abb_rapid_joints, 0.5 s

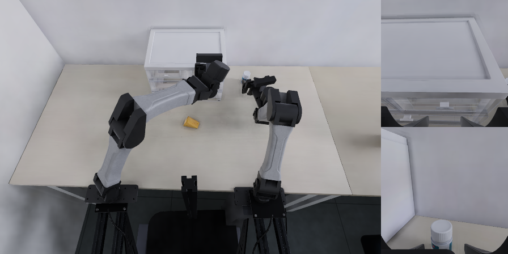R joints -8 135 60 79 -22 2, 565 -311 46, 97 23 6, 23 -97 0, 62. L joints -51 126 108 -18 -45 -26, 444 -82 188, 91 0 -42, 0 -100 -2, 48. Camera -166 -37 876, 48 3 -87, 1 -100 -2
T_ROB_R: MoveAbsJ [-8.4,135.3,59.9,79.2,-21.7,1.6], vmax, fine, tool0;
T_ROB_R: g_MoveTo 61.7;
T_ROB_L: MoveAbsJ [-50.8,125.8,108.0,-18.4,-44.9,-26.1], vmax, fine, tool0;
T_ROB_L: g_MoveTo 48.3;

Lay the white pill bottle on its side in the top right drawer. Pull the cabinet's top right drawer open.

T_ROB_R: MoveAbsJ [-6.6,138.7,66.5,75.0,-19.2,1.3], vmax, fine, tool0;
T_ROB_R: g_MoveTo 61.6;
T_ROB_L: MoveAbsJ [-49.4,127.6,109.5,-16.9,-42.4,-23.9], vmax, fine, tool0;
T_ROB_L: g_MoveTo 48.2;
